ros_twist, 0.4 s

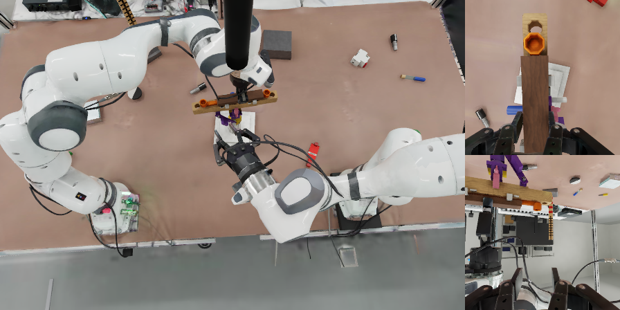R 109 21 470, 88 43 -20, -45 89 -3, 40. L 300 -40 321, 1 1 -100, -99 -12 -1, 34. Camera -177 11 1164, 29 -1 -96, -6 -100 0

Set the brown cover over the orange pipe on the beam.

right_twist: {linear: {x: 0.000, y: 0.000, z: 0.000}, angular: {x: 0.00, y: 0.00, z: 0.00}}
right_gripper: {position: 0.040}
left_twist: {linear: {x: -0.003, y: 0.002, z: -0.015}, angular: {x: 0.00, y: 0.00, z: 0.00}}
left_gripper: {position: 0.000}
